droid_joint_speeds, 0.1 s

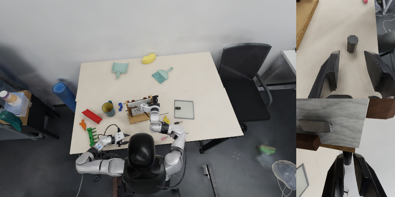R joints -77 -32 65 -10 -62 80 57, 418 -73 203, 96 -8 -26, 27 4 96, 14. L joints -14 82 -40 -12 -45 -15 -40, 199 111 38, 20 -84 -50, -97 -23 0, 37. Camera -85 -32 1110, 48 0 -88, -3 -100 -2

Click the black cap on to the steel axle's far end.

[0.00, 0.00, 0.00, 0.00, 0.00, 0.00, 0.00, 1.00, -0.14, -0.22, -0.09, -0.05, 0.15, 0.21, 0.13, 0.55]
